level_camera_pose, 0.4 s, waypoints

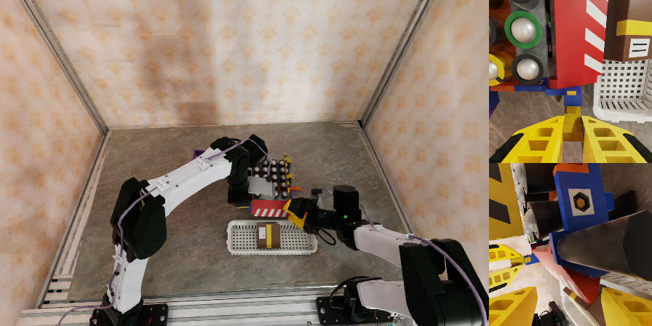R 154 734 388, -81 43 39, 41 90 -14, 50. L 11 699 414, 16 99 6, -1 6 -100, 13. Camera 833, 1 78 62, 100 -2 0
R539684347419543539541590486050 L503675353516599506499506400013

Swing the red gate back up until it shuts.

R537684348419543540541590486050 L503675353516598506499506400000
